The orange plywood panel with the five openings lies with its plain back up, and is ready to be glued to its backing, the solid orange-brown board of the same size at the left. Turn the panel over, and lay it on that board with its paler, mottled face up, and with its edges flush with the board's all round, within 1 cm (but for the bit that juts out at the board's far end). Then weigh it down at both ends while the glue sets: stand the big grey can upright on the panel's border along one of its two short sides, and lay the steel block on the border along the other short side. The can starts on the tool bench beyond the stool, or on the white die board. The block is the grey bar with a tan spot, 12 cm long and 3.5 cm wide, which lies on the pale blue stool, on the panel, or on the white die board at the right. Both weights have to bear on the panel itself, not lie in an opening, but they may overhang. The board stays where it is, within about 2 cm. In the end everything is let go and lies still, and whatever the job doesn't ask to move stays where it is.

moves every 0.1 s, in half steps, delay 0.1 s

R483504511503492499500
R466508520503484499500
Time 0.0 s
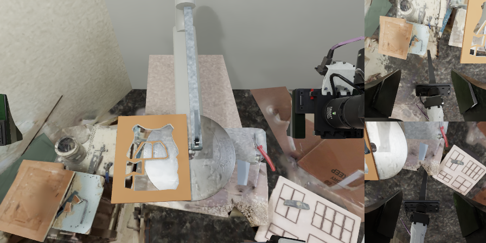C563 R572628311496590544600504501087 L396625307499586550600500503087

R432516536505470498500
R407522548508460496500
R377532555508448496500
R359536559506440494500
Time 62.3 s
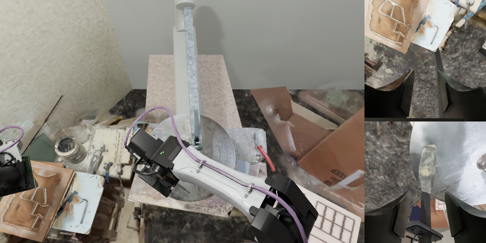C563 R493684293486598510559501580058 L378698294490594532598503520040

R634386479509554505500 L635406513499578491500
R637390478509554503500 L631410514500578494500
R640392475508554501500 L633420508497578497500
R650402476508558501500 L632436499494578498500
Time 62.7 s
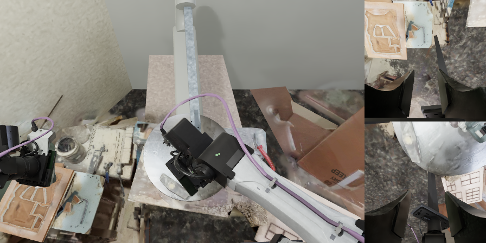C563 R512663291481596521577502563058 L399684298504594534597504478040

R657410481506560500500 L628448496493576502500
R663422493509564499500 L625462493494574504500
R666430503509566499500 L623474494493574508500
R667452512509564499500 L617494492492574512500
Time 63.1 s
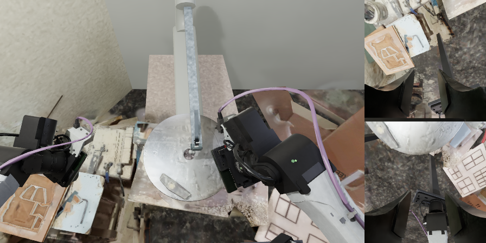C563 R536650290487595529594502534058 L422675298516594529579505439040

R667470518507562498500 L613506493490572518500
R648484520505552498500 L609514491491572520500
R628488521507542498500 L608514495495572521500
R598488523508528501500 L607514497495572520518
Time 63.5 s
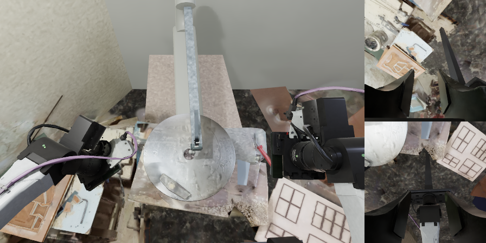C563 R565646293503595533600500493058 L442676296520597517548506412040

R579488528508522501500 L606514499497572522518
R551488529510512501500 L608514500497572522511
R534486529512506502500 L609516498497574522500
R518486527513500500500 L606518494494576523500
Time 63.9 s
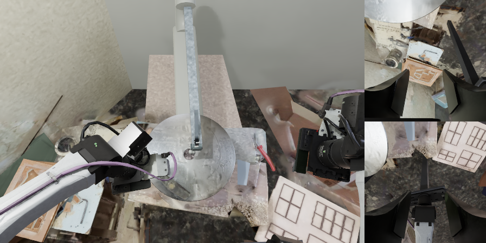C563 R577647293508595529597499477058 L462678295517598509510507401057

R511484529515498499500 L604520494493576525500
R505484527515496499500 L594520492493572525500
R505484527515498499500 L582520490494566523500
R505484527515498499500 L558518491494556523500
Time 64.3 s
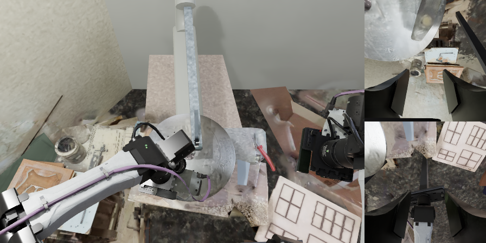C563 R578647293507595529597500477058 L482680294512599503472506404057

R505484527515498499500 L543518492495548521500
R507486523513498500500 L523518493495534520500
R505490517509500499500 L511518493494526517500
R503494510 L498516495495516515500
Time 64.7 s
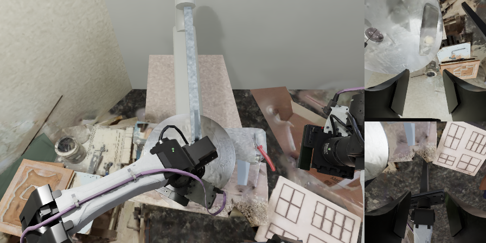C563 R579646295507594534597500477058 L492680294507600501451504413057

R500498506 L493516495495510513500
R499500502 L491516495495506513500
L493516495496504511500
L495516496496504511500
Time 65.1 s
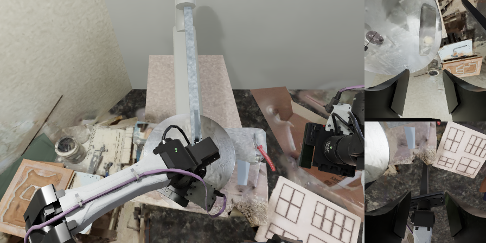C563 R579645296508593536597501477058 L492680293506600500448503415057

L495518496497504509500
L495516496497504509500
L495510496498502506500
L496502499
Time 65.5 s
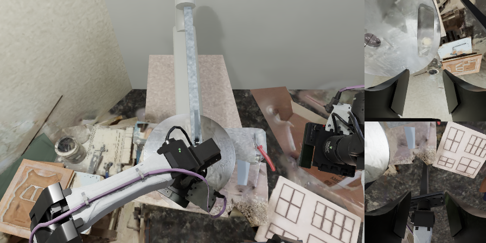C563 R579645296508593535597501477058 L491682293502600499446500416057

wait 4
L504512499
L509524499
L517548495500502500500
L521568495
